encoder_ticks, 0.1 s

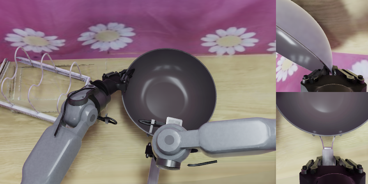R joints 14 54 -75 118 158 14 71, 319 -41 107, 8 8 -99, -26 -96 -10, 30. L joints 35 -63 12 -80 126 -29 -2, 615 12 97, 59 -59 -55, 47 81 -36, 8. Camera 116 34 1334, 32 -3 -95, -8 -100 0
2211,2659,1200,3387,3846,2212,2851,30,2443,1328,2189,1140,3482,1714,2024,8

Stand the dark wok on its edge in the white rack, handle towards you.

2180,2586,1272,3420,3843,2210,2811,0,2364,1323,2221,1118,3514,1631,2046,0
